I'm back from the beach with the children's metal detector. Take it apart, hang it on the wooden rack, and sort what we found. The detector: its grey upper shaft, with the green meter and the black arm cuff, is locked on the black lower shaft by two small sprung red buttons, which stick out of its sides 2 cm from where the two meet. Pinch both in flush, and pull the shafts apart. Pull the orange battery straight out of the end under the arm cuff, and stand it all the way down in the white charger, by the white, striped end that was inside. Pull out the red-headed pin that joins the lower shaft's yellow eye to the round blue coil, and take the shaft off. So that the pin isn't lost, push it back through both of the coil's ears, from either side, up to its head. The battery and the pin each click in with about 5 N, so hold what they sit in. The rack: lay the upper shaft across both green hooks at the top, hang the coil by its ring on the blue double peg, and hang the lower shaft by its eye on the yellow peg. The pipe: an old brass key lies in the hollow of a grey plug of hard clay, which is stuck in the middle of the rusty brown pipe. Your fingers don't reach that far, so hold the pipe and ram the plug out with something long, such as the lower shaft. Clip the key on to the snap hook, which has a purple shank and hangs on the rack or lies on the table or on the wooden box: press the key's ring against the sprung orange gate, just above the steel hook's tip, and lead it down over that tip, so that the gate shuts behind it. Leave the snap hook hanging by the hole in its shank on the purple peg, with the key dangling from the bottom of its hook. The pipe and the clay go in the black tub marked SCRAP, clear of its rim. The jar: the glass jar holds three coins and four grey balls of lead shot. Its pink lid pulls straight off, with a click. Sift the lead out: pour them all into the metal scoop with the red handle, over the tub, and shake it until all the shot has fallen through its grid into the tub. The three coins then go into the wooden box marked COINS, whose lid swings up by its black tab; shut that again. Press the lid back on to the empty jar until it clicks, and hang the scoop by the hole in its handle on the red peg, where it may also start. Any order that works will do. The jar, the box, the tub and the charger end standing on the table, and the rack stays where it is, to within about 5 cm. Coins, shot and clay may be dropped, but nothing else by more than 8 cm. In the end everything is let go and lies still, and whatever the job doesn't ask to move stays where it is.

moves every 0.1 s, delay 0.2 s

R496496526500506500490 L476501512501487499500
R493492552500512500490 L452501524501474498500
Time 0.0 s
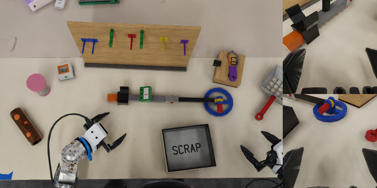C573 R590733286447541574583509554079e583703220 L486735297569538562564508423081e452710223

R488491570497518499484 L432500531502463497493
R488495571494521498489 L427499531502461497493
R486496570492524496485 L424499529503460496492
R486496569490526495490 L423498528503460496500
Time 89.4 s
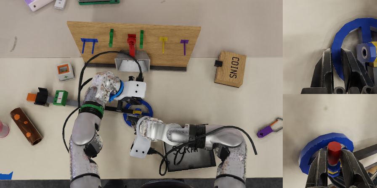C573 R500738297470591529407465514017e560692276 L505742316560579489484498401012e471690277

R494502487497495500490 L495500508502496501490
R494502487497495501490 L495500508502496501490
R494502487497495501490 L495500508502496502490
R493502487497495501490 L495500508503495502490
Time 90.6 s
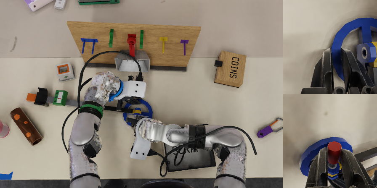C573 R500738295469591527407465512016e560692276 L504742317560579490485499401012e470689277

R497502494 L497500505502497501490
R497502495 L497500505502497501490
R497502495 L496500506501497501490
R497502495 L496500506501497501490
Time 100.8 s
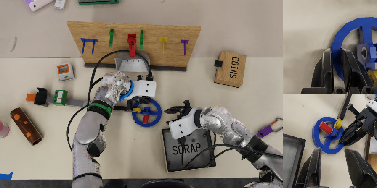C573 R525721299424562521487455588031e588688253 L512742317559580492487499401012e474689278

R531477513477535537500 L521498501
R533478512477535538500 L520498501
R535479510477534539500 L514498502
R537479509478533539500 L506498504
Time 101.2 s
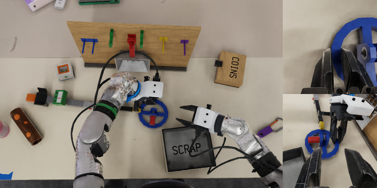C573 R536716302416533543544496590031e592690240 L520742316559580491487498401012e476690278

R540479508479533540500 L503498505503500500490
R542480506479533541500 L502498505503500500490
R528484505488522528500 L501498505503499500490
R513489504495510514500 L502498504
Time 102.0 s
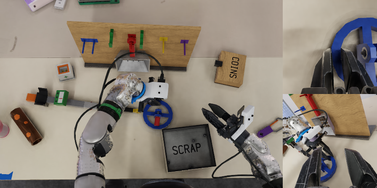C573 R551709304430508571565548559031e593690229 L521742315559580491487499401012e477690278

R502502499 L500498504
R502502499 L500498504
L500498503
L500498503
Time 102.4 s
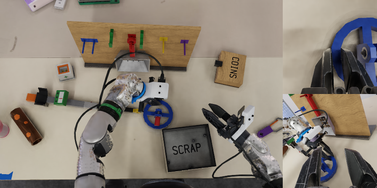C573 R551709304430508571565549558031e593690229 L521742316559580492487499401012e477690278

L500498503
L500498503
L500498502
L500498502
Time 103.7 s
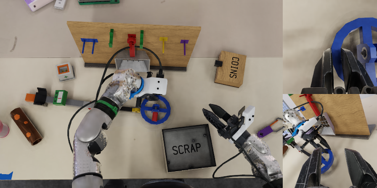C573 R551709304430508571565549558031e593690228 L518732319556583496484506402012e472684279

L476470511537534522490
L476474512539534525490
L475476514540532525490
L475479514540531527490
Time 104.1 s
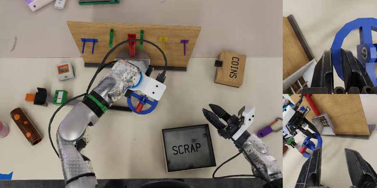C573 R551709304430508571565549558031e593690228 L508719324532593520439536430012e463674279

L475479514540530529490
L475478514540528532490
L475476514540527533490
L474474513539525535490
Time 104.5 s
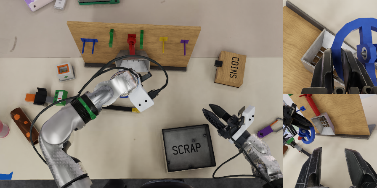C573 R551709304430508571565549558031e593690228 L498712329512584553408530474012e456667276

L474471512538524537490
L484480508525515525490
L493489505513507512490e495503496
L500497502504502502490e498505499
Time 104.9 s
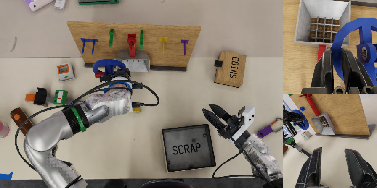C573 R551709304430508571565549558031e593690228 L490704332502562578400498504012e451664273

L500496503
L501495503
L500495503
L500496502
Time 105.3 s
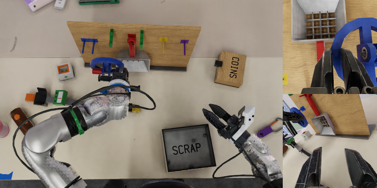C573 R551709304430508571565549558031e593690228 L490704332502561579400496505012e451665273

L500498501
hold
hold
hold
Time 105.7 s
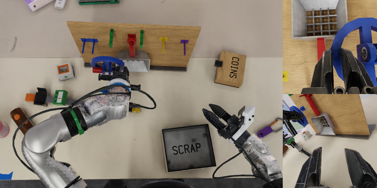C573 R551709304430508571565549558031e593690228 L491703332502560580400496506012e450664272

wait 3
L485499501
L471499502500499501490
L461500502
L463502501500500501490
L476503500
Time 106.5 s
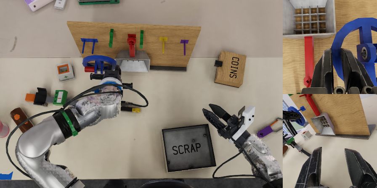C573 R551709304430508571565549558031e593690228 L480703333501559581400497503012e446663268

L490503500
L500503500
L499503500
L499503499
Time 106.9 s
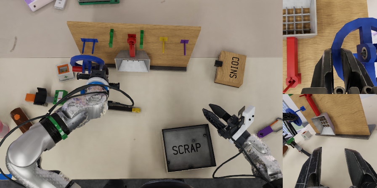C573 R551709304430508571565549558031e593690228 L476703333501559581400497503012e444663265

L499503499
L500502499
hold
hold
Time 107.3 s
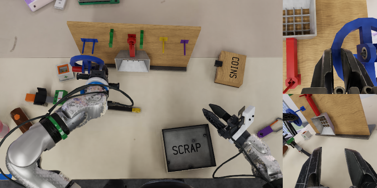C573 R551709304430508571565549558031e593690228 L476703333501559580400496504012e444663266

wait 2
L502500508
L503500515499499500490
L502499513
L498498507
L498499507
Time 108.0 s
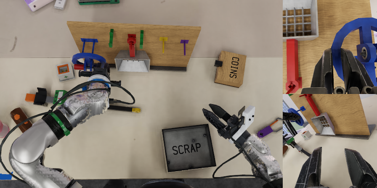C573 R551709304430508571565549558031e593689228 L477704337500560580400495503012e446663268

L501500512
L501500517
L500500519
L499499521
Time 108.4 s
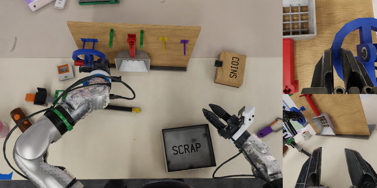C573 R551709304430508571565549558031e593689228 L477705340500561579400496503012e448664270

L498499522
L497498515
L496497508
L498496503
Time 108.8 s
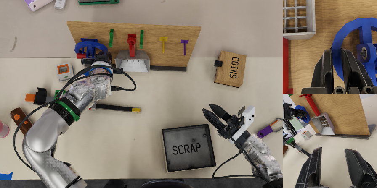C573 R551709304430508571565549558031e593689228 L478706346500561579400497503012e451664273

L500496502
L500496501
L500496501
L500497501
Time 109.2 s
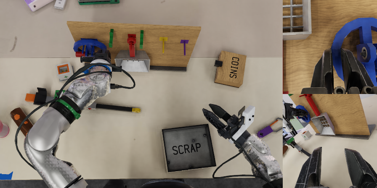C573 R551709304430508571565549558031e593689228 L477706346500561579400496503012e452665274

L500497501
L500498501
hold
hold
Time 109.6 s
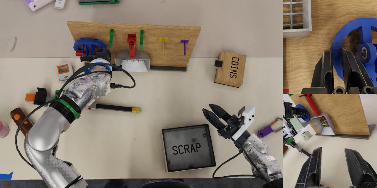C573 R551709304430508571565549558031e593689228 L477705347500560580400496503012e452665274

hold
L499504500
L499507500
L500507500
L501504500
L501502500500501499514
L500502500500500499510
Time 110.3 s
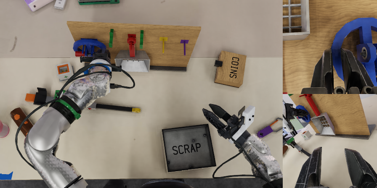C573 R551709304430508571565549558031e593689228 L477706347499560580400496502012e452665274

L500502500499500500508
L500503499
L500503499
L501502499
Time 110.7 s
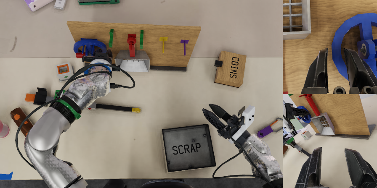C573 R551709304430508571565549558031e593689228 L477706347500560580400496503021e452665274

L501501499
hold
L500497482
L498493465500499499500
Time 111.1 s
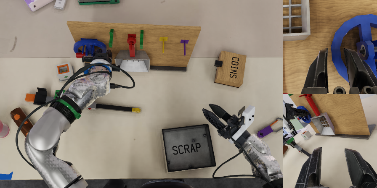C573 R551709304430508571565549558031e593689228 L477706347500560580400496503021e451665272

L495502458492490491505
L495514463485481483505
L490525472478471477508
L485528477475466475506
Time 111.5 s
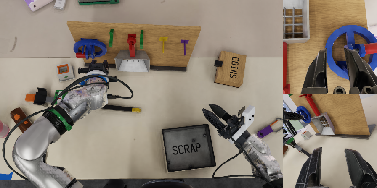C573 R551709304430508571565549558031e593689228 L474708335496567575400502493025e446664268

L483528480473463475508
L483528480473462475506
L484527479473462475508
L484526478473462474505
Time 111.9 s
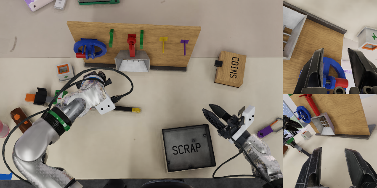C573 R551709304430508571565549558031e593689228 L468719326492589544420520444036e446668268

L486524477473462474505
L487522476473461474500
L488520475473461475500
L488519474473461475500
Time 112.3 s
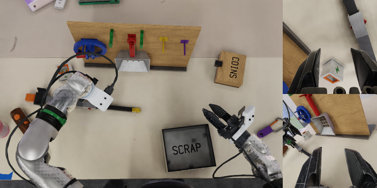C573 R551709304430508571565549558031e593689228 L462728317506599512459514410042e446672268

L493511484483475483500
L498503494493488491500
L501498499499497497500
hold
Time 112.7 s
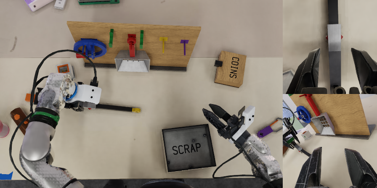C573 R551709304430508571565549558031e593689228 L460732312522598498488501401042e446675268

hold
hold
hold
hold
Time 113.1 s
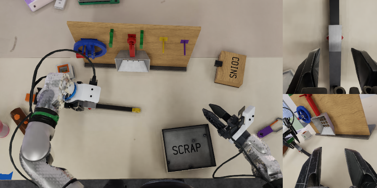C573 R551709304430508571565549558031e593689228 L460732312523597498489501401042e446675268

hold
hold
L503505500
L506509500
L508518501
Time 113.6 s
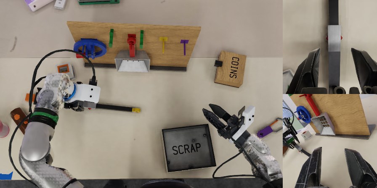C573 R551709304430508571565549558031e593689228 L460733312523597498489500401042e446676268

L509524501
L505521500
L500514501
L499507501
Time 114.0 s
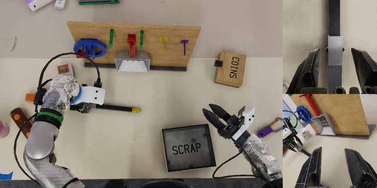C573 R551709304430508571565549558031e593689228 L463739312525597497489500401042e447678269

L500505500
L499503500500501501460
L499502500500501501460
L499502500500501501471
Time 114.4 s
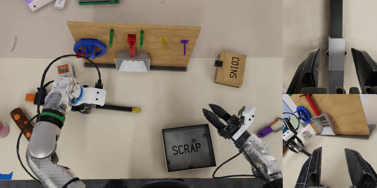C573 R551709304430508571565549558031e593689228 L463740312525597498490500401025e448680269

L499502500500501501480
L499502500500501501480
L499501500500500501480
hold
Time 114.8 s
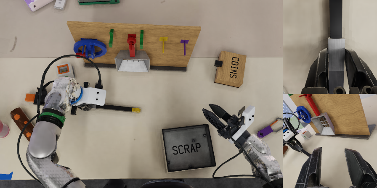C573 R551709304430508571565549558031e593690228 L463740312525597498489500401020e448680269

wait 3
R491497502501507513500 L500491500
R483494503502514527500 L500480500
R476492503502518537500 L505467500501500498490
R476492502501518538500 L513458503502501496490
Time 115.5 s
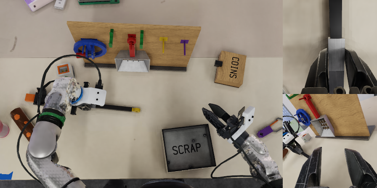C573 R548708305439494579560561552031e587697226 L462738312522598498489500401020e447678269

R476494502499517539500 L531463507505501491490
R475495501499516539500 L544471511507501487490
R481497500499509524500 L551475511509500485490
R487498498500502510500 L553474513511500484490
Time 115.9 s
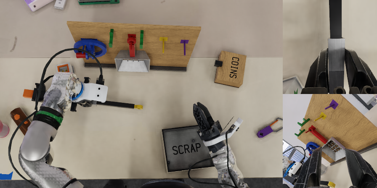C573 R542707306464474590538583540031e577709223 L469729313527596501489504401020e446674268

R492499498 L554472511512501484490
R492498498 L554471511512501483490
R492498498 L554470510514501484490
R493498498 L554469509515502484490
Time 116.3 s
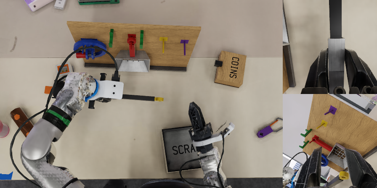C573 R541707306470471591533586538031e571713222 L485723317541590513491518402020e447674269

R494498498 L554470506517504486490
R496498498 L554471503519506487490
R497499499 L537478501513505491490
L520484500507503495490
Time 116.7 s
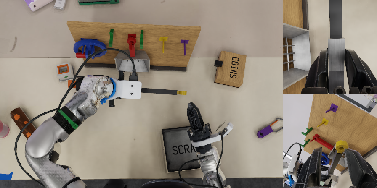C573 R539707306468471590532586539031e571713222 L502717319554580527492537407020e449676271

L506489502503501498490
L505490501502502498490
L506489501502502497490
L505489501502502497490
